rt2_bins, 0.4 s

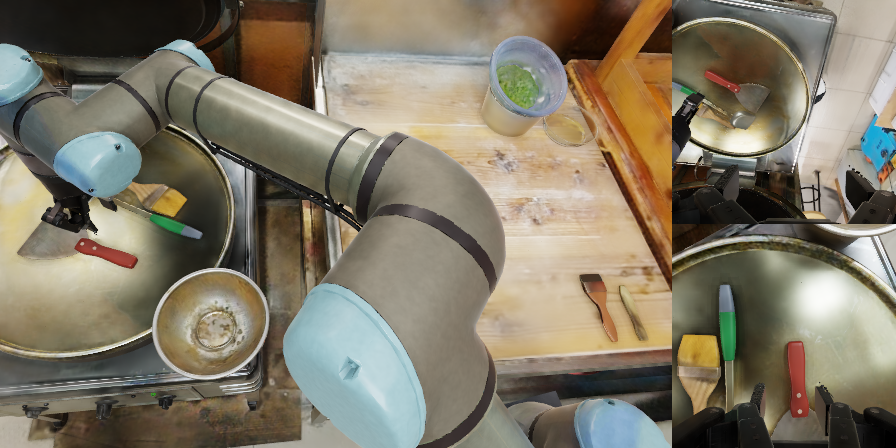R 513 233 151, 1 2 -100, -82 57 0, 44. L 376 476 493, 50 1 -87, -1 100 0, 87. Camera 79 1 830, 45 -21 -87, -23 -97 12

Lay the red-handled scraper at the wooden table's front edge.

0 136 157 71 126 129 137 128 128 128 128 128 128 128 0
